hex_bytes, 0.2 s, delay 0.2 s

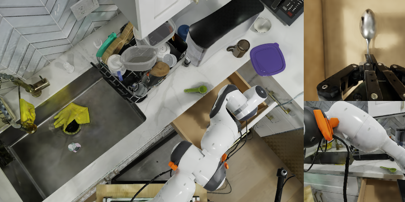R 384 1551 239, -30 93 -22, -57 1 82, 5. Camera 1642, 0 98 21, 100 0 0

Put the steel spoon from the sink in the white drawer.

7E580684A800800800FFA
